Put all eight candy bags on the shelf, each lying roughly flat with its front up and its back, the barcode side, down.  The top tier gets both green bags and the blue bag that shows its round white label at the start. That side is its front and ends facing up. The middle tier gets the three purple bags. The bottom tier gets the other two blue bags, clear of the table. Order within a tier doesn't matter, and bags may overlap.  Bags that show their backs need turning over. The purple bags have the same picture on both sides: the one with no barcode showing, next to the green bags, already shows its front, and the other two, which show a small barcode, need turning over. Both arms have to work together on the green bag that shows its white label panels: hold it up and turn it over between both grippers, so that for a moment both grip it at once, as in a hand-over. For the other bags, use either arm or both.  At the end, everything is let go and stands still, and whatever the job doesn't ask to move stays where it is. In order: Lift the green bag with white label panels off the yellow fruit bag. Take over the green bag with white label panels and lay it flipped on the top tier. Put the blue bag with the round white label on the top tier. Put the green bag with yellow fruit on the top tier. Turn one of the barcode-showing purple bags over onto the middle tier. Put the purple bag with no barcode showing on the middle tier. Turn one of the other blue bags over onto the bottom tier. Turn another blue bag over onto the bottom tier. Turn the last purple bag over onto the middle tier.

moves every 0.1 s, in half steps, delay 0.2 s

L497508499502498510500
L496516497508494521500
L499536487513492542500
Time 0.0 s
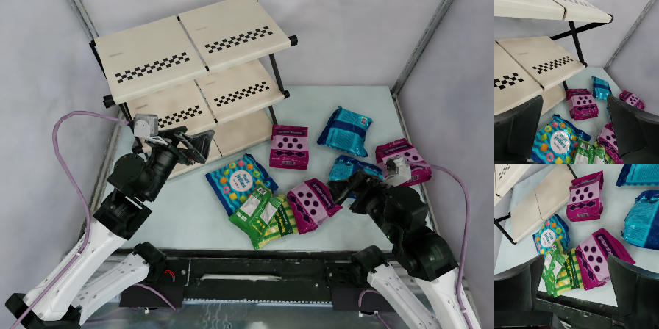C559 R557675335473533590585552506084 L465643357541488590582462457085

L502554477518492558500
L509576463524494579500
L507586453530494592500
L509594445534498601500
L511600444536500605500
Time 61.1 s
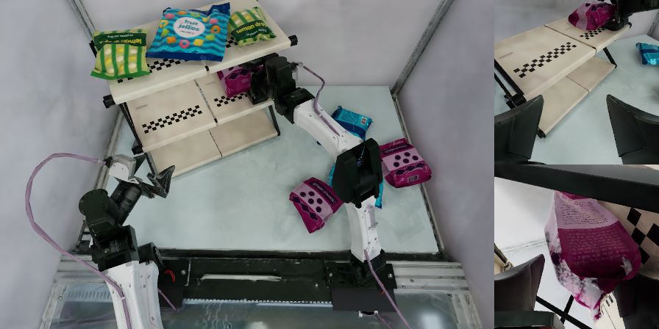C559 R493668429462533587512594469084 L436665348539495592592500461083

R522486448505500502500 L534538511511500548500
R538492416500500496500 L567548511518510562500
R549498397497500488500 L585556511525514572500
R566506383494498472500 L605554506534518577500
R576516374491494458500 L613546509543520577500
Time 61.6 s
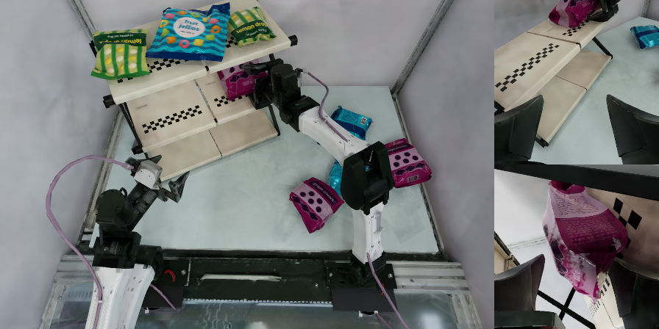C559 R497668422462531587510595471083 L449670347552499586584522450083

R597516368488488437500 L619544508551518575500
R616518361486484423500 L625538503557520570500
R637504363487478411500 L632534493562522566500
R652500362488476404500 L641528485562528561500
R661498367491472400500 L643528479564530556500
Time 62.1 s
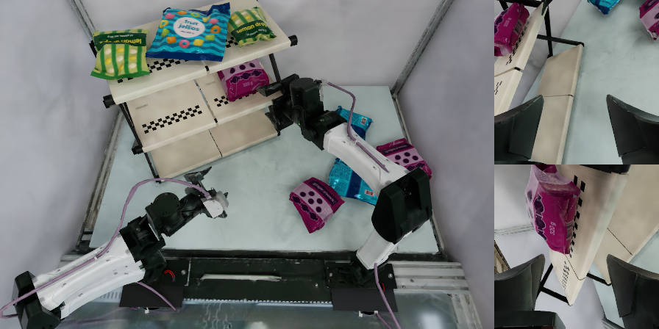C559 R511667400465544583534588468083 L478688343572516568543566439083

R660496370493470400500 L646528476563532554500
R657488373493466401500 L648524472562536548500
R656478376497464404500 L656506471561538540500
R653474375499464408500 L643496475551534529500
R652476373498464410500 L626500476542530524500
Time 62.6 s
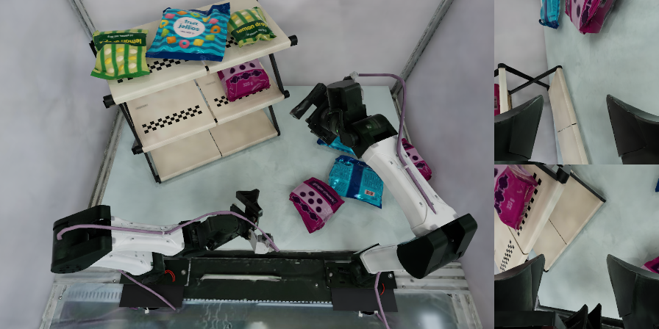C559 R538663378480559578577559475083 L505710335576538554486589457083

R649476375496466416500 L590492484528522513500
R644476379497468422500 L566488491518514505500
R626478397495474434500 L542480496510508498500
R603480409495478447500 L533476495506504495500
R568482437496484464500 L527474496506502493500
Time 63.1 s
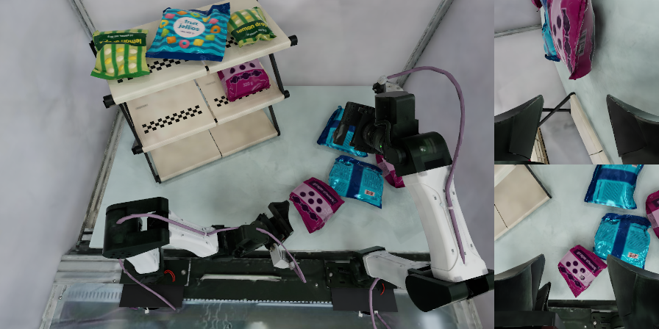C559 R565657359496563577597520489083 L522716331577543548463590478083

R544484457496490478500 L525474497503502492500
R519490474496492486500 L522476501503502492500
R507492481498494492500 L522476501503502492500
R501494484497494495500 L520478500503500492500
R500494487498496496500 L513486499
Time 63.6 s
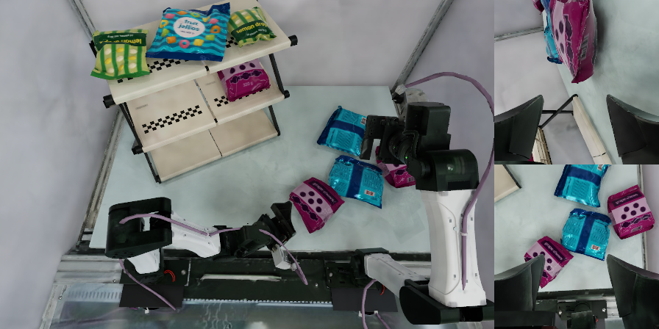C559 R577654350504563577600503493083 L524715331578542547464591480083

R500494487 L504494498
R500494487 L500500500
R501494488
R500494491
R500496496
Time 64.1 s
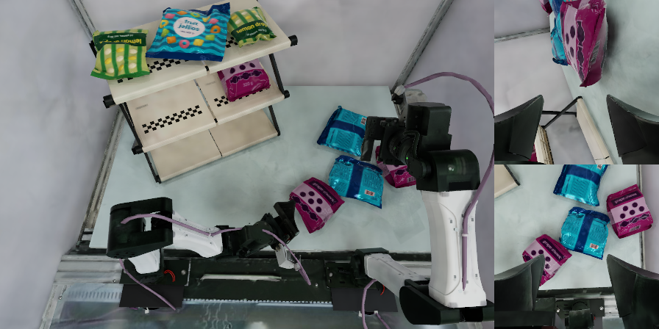C559 R577654349504564577600501494083 L526713330579539548466592481083

hold
hold
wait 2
L505504502500502496500
L511506504500500491500
L515534504500500491500
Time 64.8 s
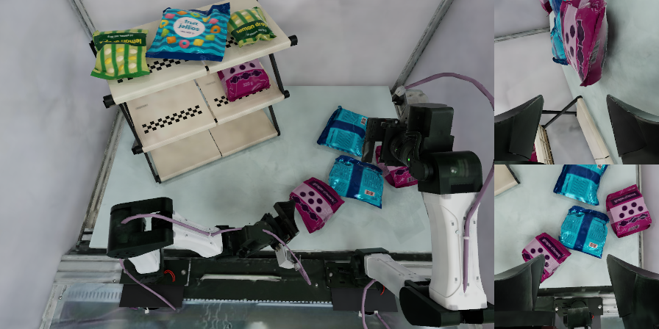C559 R577654348504564577600501495083 L526713331579539548466592481083

L516556506501500493500
L511570506499502498500
L507570506499502503500
L518548514499502503500
L532534520499502503500
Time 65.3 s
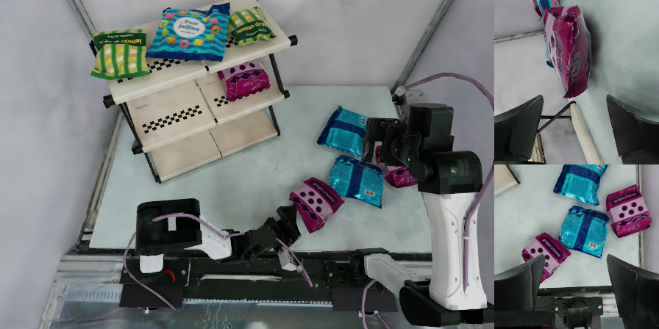C559 R577654348504564577600501495083 L529723331579539548466592481083

L551520533497502504500
L557522542494502507500
L558522543495502509500
L560522543496504511500
L547518533497504508500
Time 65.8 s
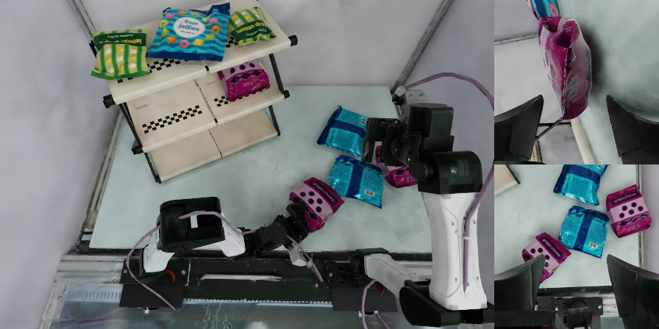C559 R577654348504564577600501495083 L538726336579536549468593482083

L534512526496504506500
L517512517499502503460
L510506511501502497460
L507506510502502495460
L507502510503500492460
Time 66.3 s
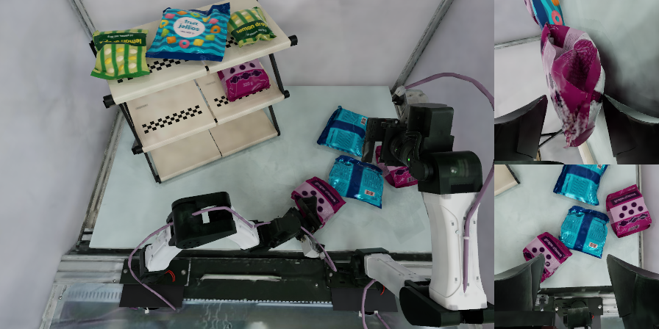C559 R577654348504564577600501495083 L546728341579538549467593482065

L504500509501500493460
L502498510500500496460
L496492506499500503490
L491484504496500506490
L486448502497500508490
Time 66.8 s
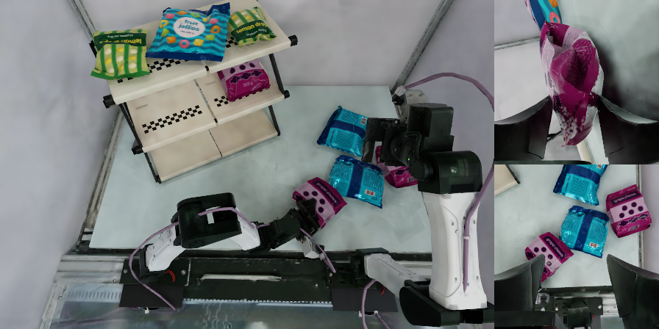C559 R577654348504564577600501495083 L547729341580535549469594483057

L482412500497500508490
L487390500498500501490
L496372502502500486490
L504388505504500480490
L507412506504500480490
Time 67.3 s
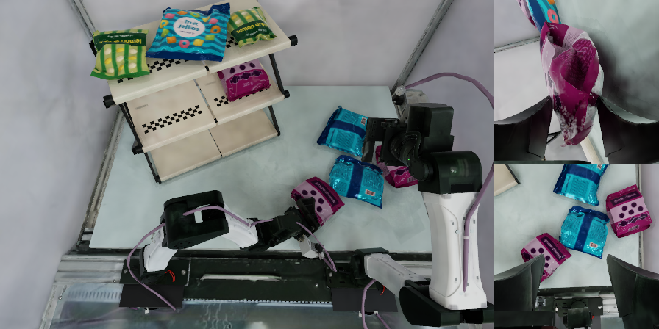C559 R577654348504564577600501495083 L545725341577543548461590482057

L508430507503500483490
L508432507503500483490
L511428508504500480490
L512424507505500478490
L512424507505500478490
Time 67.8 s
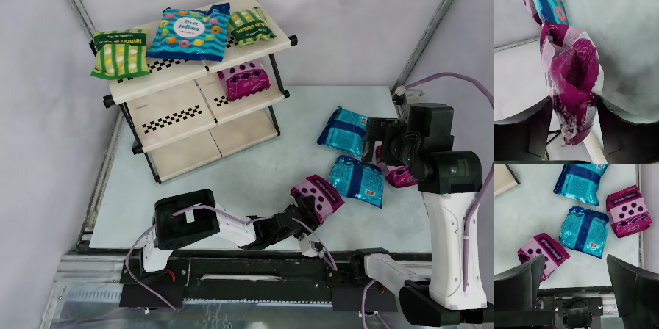C559 R577654348504564577600501495083 L544722340576544548460590481057

L512434507504500480490
L510452506504500485490
L507476506502500490490
L504494505
L504502503
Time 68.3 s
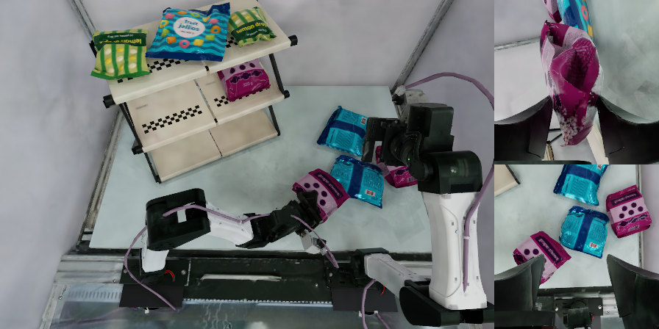C559 R577654348504564577600501495083 L545712341580536548468593483057

L503504501
L503504501
L502506499
L502508499
L500508500
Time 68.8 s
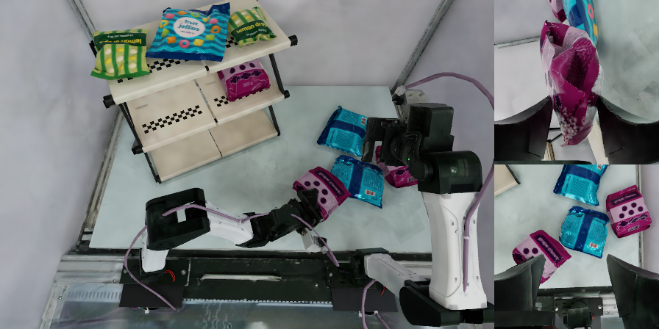C559 R577654348504564577600501495083 L545711341580534548470594483057

L500510500
L500510500
L500510500
L490506502498498505490
L479504508499496507490
L453488518498490510490
L429474527498486514490
L394444539498480514490
L367422547500476513490
L350414553503470512490
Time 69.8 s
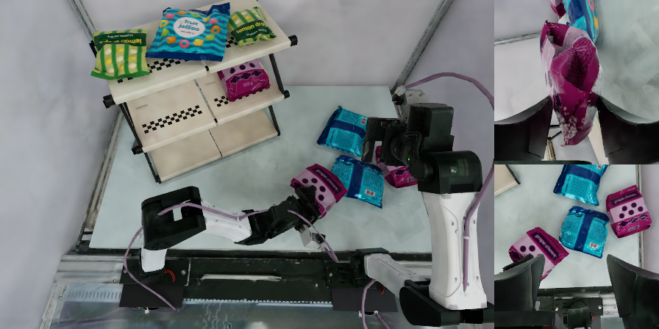C559 R577654348504564577600501495083 L542708344579536550469593482057

L346418557504468514490
L346432559504468514490
L348442558505468515490
L347450561507464514490
L349454560509460514490
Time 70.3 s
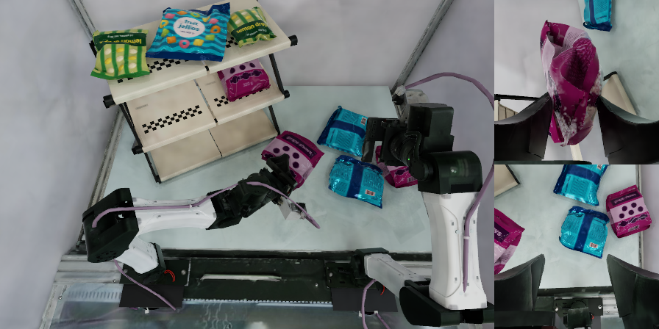C559 R577654348504564577600501495083 L519681357571528565479596482056

L348460563508456512490
L345462566507452510490
L342468568504446509490
L339470567504442509490
L337480563497438508490
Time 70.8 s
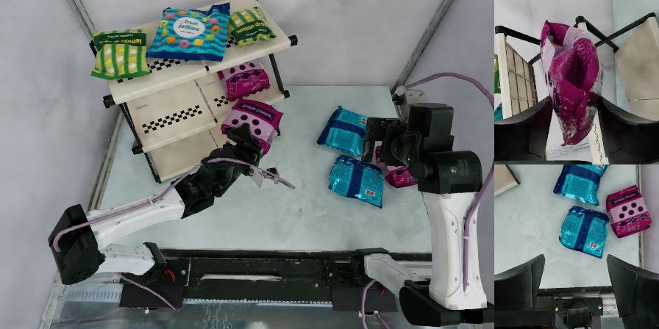C559 R577654348504564577600501495083 L492665372551520584487598485056

L335484562494436505490
L330496558488432503490
L327510555482428500490
L333524554479428497490
L340540555474430497490
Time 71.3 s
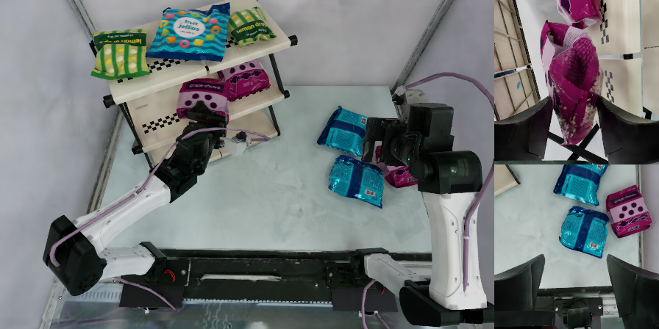C559 R577654348504564577600501495083 L461659386514519597493598482056

L364550549476440496490
L385552538479448497490
L422552523483464497490
L448550516488474499490
L473550504489486501490
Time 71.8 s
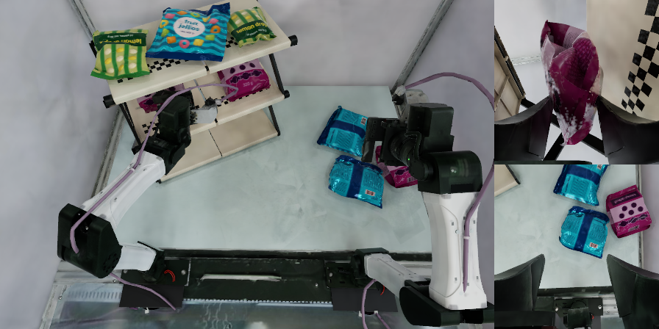C559 R577654348504564577600501495083 L433661398477526594506597475056

L484548499492490502490
L491544495492492502490
L490546494490494502490
L490550489486494504514
L490552487485494505511
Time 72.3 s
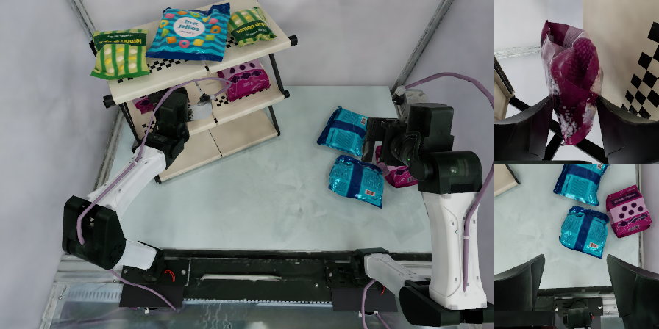C559 R577654348504564577600501495083 L429663401472527592509596475056

L490550487482494504520
L490548487480494505509
L490550489478494504513
L490550489478496504507
L490554489476496505505
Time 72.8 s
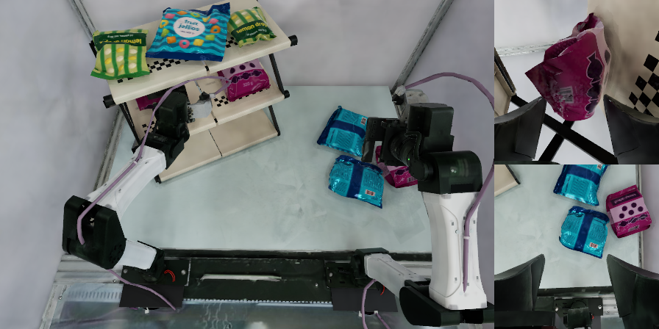C559 R577654348504564577600501495083 L429662401472525593510597477076

L491564486474496506500
L493566486474496506500
L493566486474496506500
L493566486474496506500
L494564487474496506500
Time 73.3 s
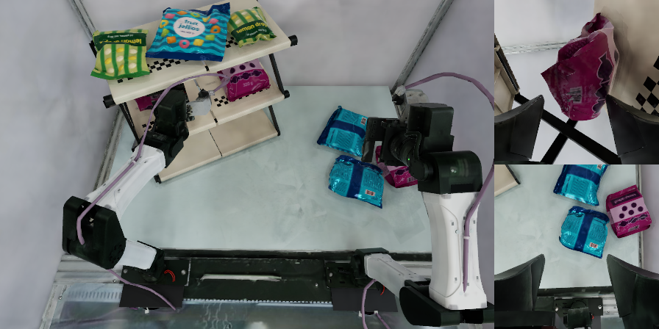C559 R577654348504564577600501495083 L429660401471524593511597479081

L494562487475498507500
L496554491477498507500
L498542490483500506500
L498532492486500504500
L499522494491500504500
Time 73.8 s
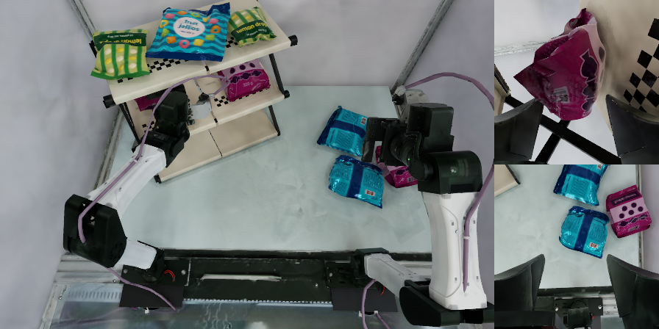C559 R577654348504564577600501495083 L428665400469530590511595472082

L500520496493502503500
L500518496493502503500
L501516497495502503500
L503502501
L503502501
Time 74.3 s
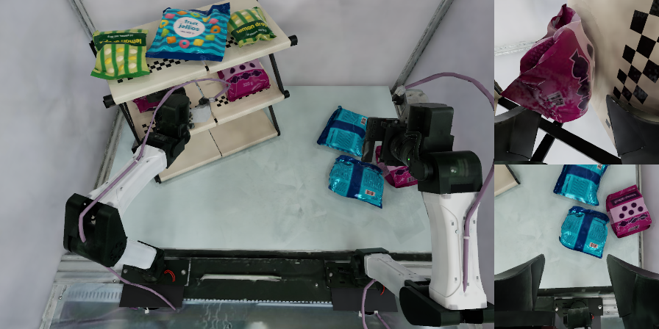C559 R577654348504564577600501495083 L427668399468532589510595469082

hold
hold
R506504504504500489500 L502504490
R512508507509498481500 L502504481496498502500
R517526508512496464500 L506506457
R523534507517492446500 L509508434496494500500
